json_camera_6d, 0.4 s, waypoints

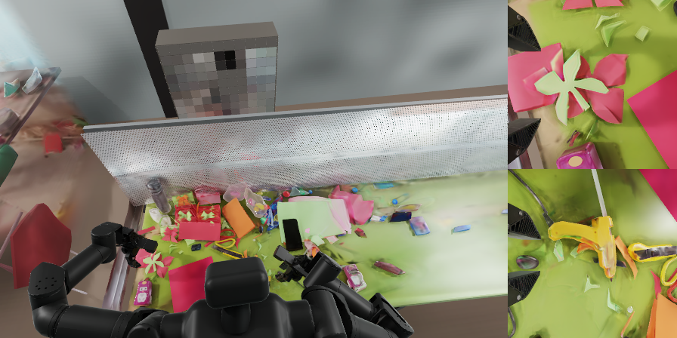R 120 455 1177, -38 42 82, 46 -69 56, 39. L -517 411 1236, 3 63 77, -22 76 -61, 81. Camera 1264, -3 -63 -77
{"right": {"position": [0.120, 0.455, 1.177], "rotation": [-0.799, -0.597, -0.071, 0.462, -0.686, 0.563], "gripper": 0.039}, "left": {"position": [-0.517, 0.411, 1.236], "rotation": [0.976, 0.152, -0.158, -0.218, 0.760, -0.612], "gripper": 0.081}}

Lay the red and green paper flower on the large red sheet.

{"right": {"position": [0.121, 0.452, 1.178], "rotation": [-0.801, -0.595, -0.073, 0.462, -0.690, 0.557], "gripper": 0.038}, "left": {"position": [-0.518, 0.412, 1.236], "rotation": [0.975, 0.155, -0.158, -0.220, 0.760, -0.612], "gripper": 0.080}}
